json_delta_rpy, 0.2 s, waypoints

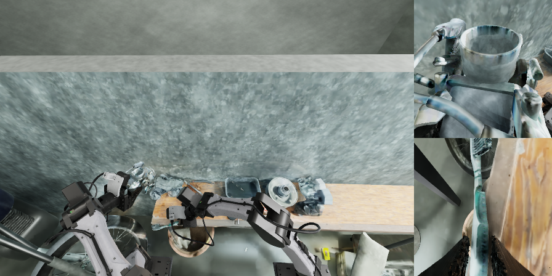R 178 194 16, -10 55 -83, 98 21 3, 23. L 227 351 249, 78 -38 -49, -42 -91 4, 54. Camera -88 40 869, 68 5 -73, 4 -100 -2

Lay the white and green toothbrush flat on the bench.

{"right": {"position": {"x": 0.2, "y": -1.8, "z": -4.2}, "rotation": {"roll": 0.0, "pitch": 0.4, "yaw": -0.4}}, "left": {"position": {"x": -0.1, "y": 0.1, "z": -0.1}, "rotation": {"roll": 0.1, "pitch": 0.1, "yaw": 0.0}, "grip": 0.15}}
